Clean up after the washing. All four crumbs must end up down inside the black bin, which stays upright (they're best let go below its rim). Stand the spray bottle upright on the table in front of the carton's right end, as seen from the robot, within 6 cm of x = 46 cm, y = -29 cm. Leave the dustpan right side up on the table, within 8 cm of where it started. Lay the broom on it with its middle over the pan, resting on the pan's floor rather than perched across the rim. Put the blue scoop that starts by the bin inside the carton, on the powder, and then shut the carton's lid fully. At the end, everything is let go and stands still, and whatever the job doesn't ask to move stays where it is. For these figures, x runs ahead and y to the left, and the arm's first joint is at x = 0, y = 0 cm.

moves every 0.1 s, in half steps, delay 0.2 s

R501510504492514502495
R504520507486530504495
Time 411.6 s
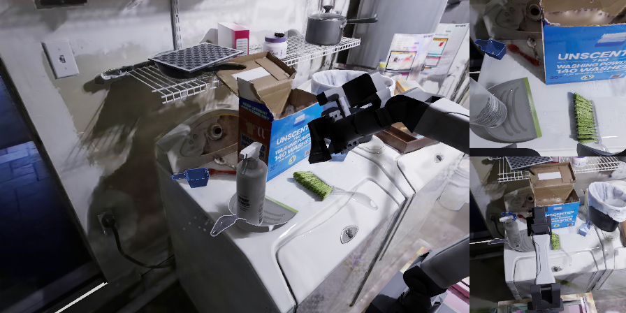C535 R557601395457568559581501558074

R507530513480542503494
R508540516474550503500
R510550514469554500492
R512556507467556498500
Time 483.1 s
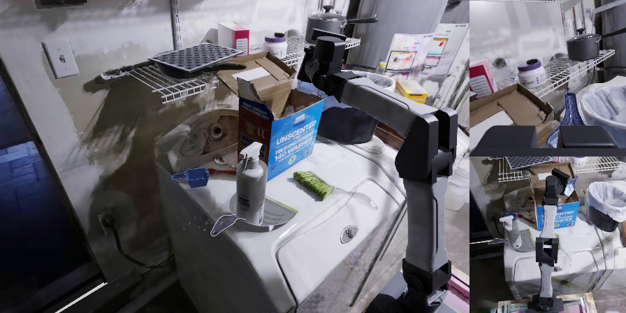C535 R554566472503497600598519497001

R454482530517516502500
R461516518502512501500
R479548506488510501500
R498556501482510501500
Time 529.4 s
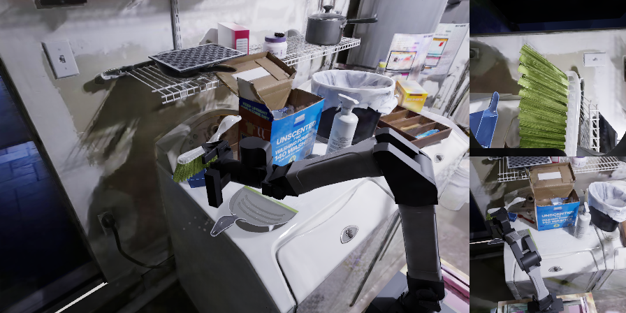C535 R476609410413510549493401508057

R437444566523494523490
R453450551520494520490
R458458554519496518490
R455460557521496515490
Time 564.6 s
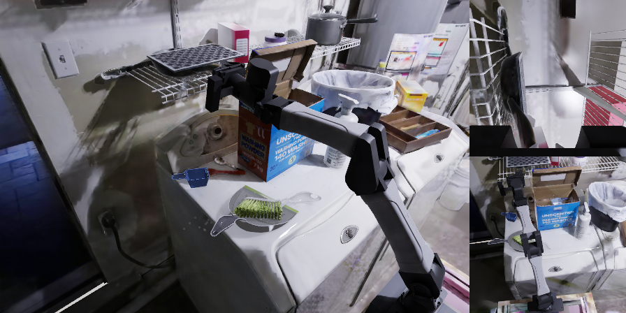C535 R489557452433478571515402484030

R469534502500496500513
R468538504499496498506
R468540504
R468544504
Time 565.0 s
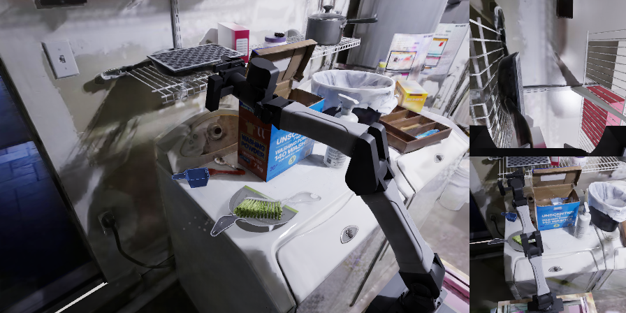C535 R490555452433476571517403483039

R466544505497496497500
R466544505497496497500
R467546507497496497500
R470542506497496497500
R476532502
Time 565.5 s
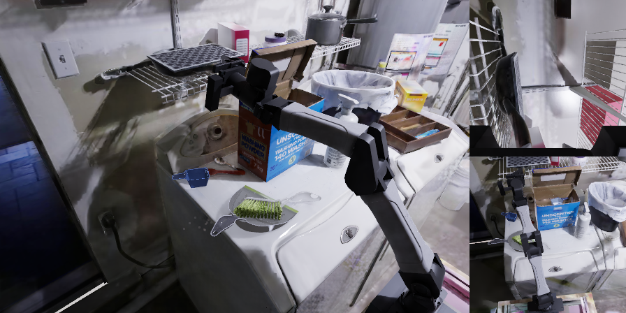C535 R489557452433476570517403483039

R489508499
R501488496
R505480497
R506482498
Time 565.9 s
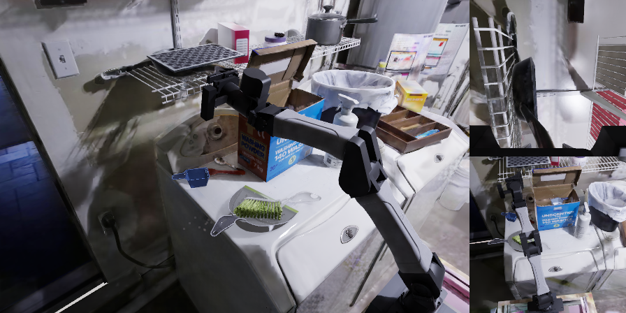C535 R485563453432479570515402485039

R506486498
R506492498
R504498501
hold
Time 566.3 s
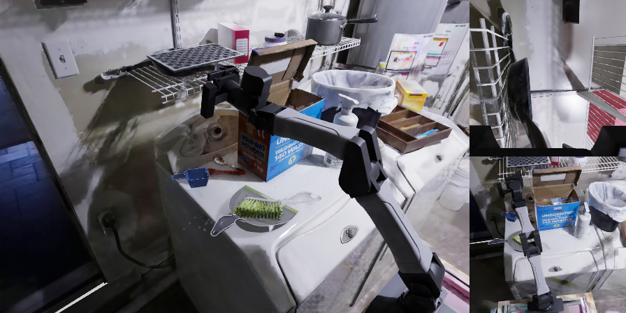C535 R485561452432477569516403484039

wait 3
R510500506
R515500511499502498500
R513500509
R518500512499504498500
R521500515
R521500517
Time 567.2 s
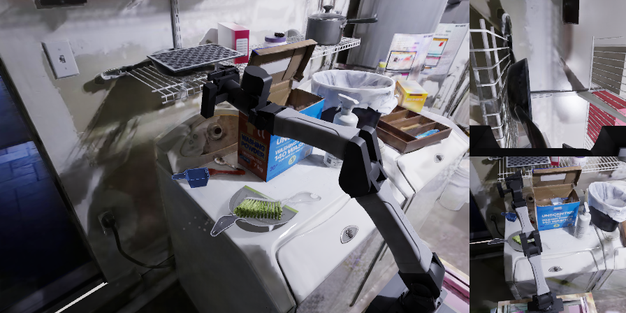C535 R485561453432477569516403484039

R523502519499506498500
R523502517
R523502517
R518502512
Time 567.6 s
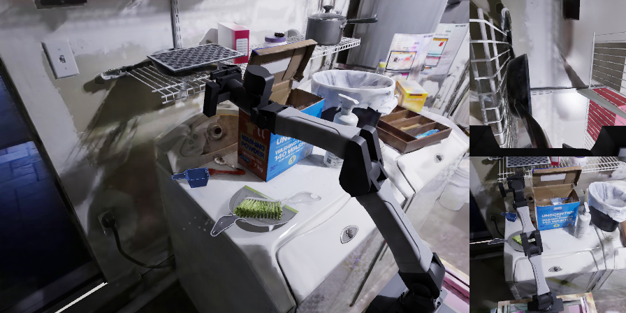C535 R487561455433477570516403484039

R513502509
R510500506
R507500504
R507500502
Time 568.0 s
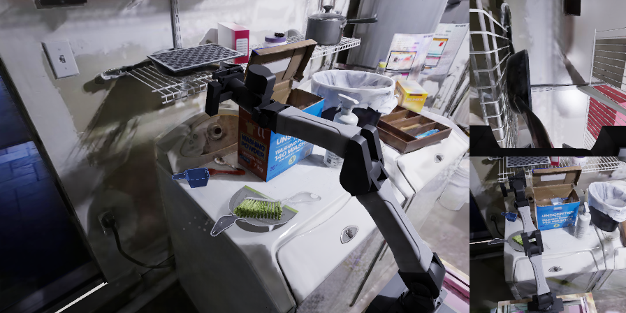C535 R489561456433477571516403484039

R507500502
R507500502
R507500502
R507500502
R506496498
R503492497
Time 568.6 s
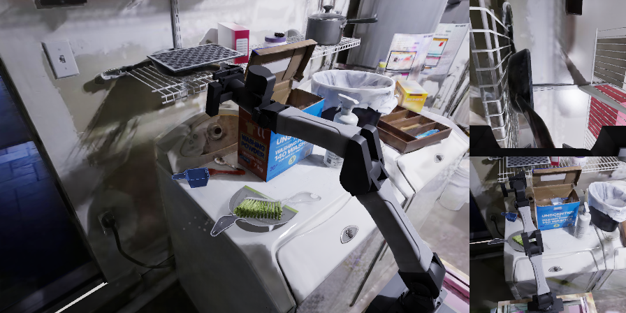C535 R489563457433478571515402484039

R503486495
R502482493
R503484495
R503486495
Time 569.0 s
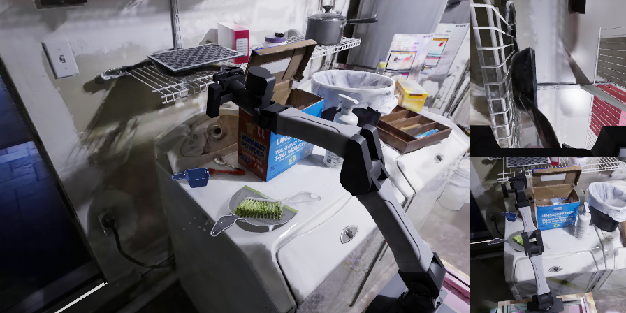C535 R489563457433479572514402485039

R501492496
R499496498
hold
R498504501
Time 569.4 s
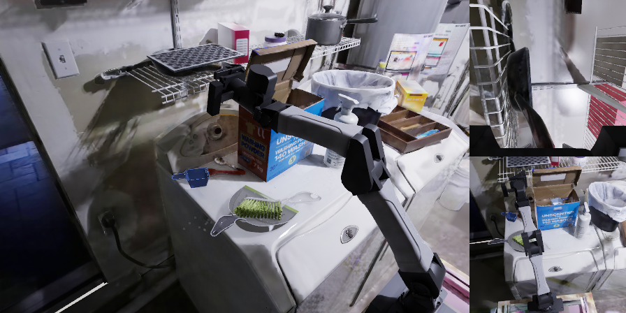C535 R490561457434478571515403484039

R498504501
R498504501
R498504501
hold
R498504501
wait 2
R498502501500502500495
R498502501500502500495
R499502502500502500492
R501502504500502500492
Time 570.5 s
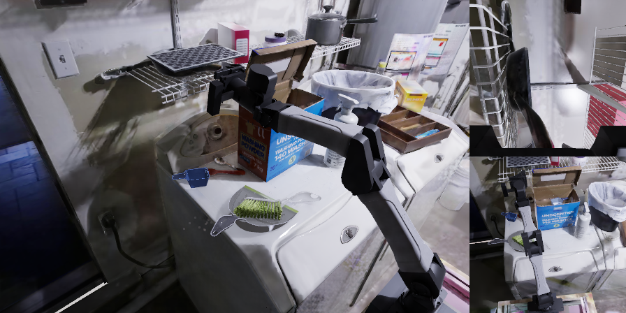C535 R490561457434478571515403484031

R501502504500502500492
R501498502501502502492
R501498502501502502492
R502498501501502502492
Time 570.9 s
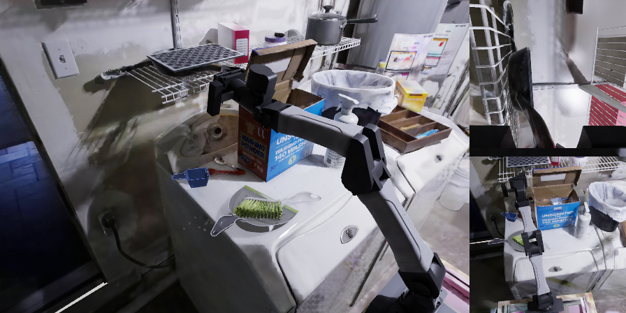C535 R490562457433479571515402484021

R502496501502502501492
R501496502502500501495
R501496502502500501506
R501496502
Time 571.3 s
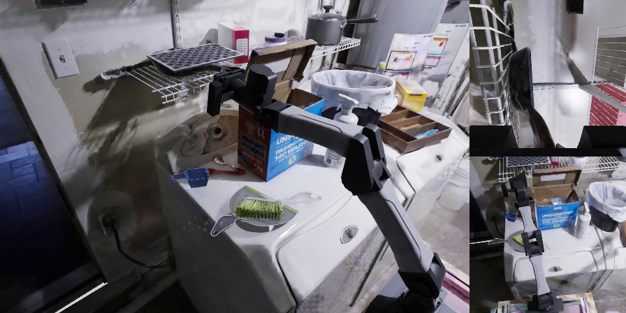C535 R490562457433479571514402485020

R500496500
hold
R500496500
R500496500
R499496498
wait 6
R503496497
R507496494501502502500
R511498493
R514498490
R518496489501504502500
